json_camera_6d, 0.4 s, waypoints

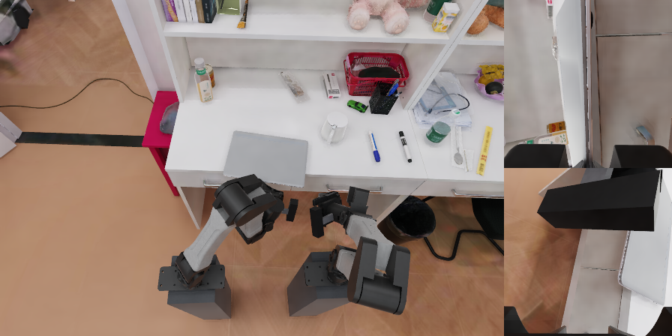R 250 116 1029, -51 -14 85, -15 -96 -25, 46. L 23 51 1067, 14 -67 73, -8 73 68, 8. Camera 959, 0 -51 -86
{"right": {"position": [0.250, 0.116, 1.029], "rotation": [-0.846, 0.254, -0.468, -0.151, -0.957, -0.246], "gripper": 0.046}, "left": {"position": [0.023, 0.051, 1.067], "rotation": [0.987, 0.152, -0.048, -0.079, 0.730, 0.679], "gripper": 0.008}}

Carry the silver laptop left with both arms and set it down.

{"right": {"position": [0.236, 0.100, 1.039], "rotation": [-0.803, 0.345, -0.486, -0.180, -0.918, -0.354], "gripper": 0.062}, "left": {"position": [0.008, 0.058, 1.069], "rotation": [0.929, 0.338, -0.148, -0.160, 0.731, 0.664], "gripper": 0.056}}
